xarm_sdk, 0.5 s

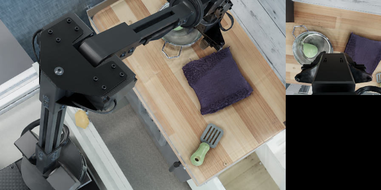R 333 79 61, 0 1 -100, 16 -99 -1, 33. Camera 98 -118 770, 12 21 -97, 86 -51 0
arm.set_servo_cartesian([333.5, 79.3, 60.9, -179.5, -0.2, 9.3])
arm.set_gripper_position(500)

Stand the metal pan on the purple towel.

arm.set_servo_cartesian([335.1, 82.5, 59.5, -180.2, 0.2, 9.8])
arm.set_gripper_position(516)
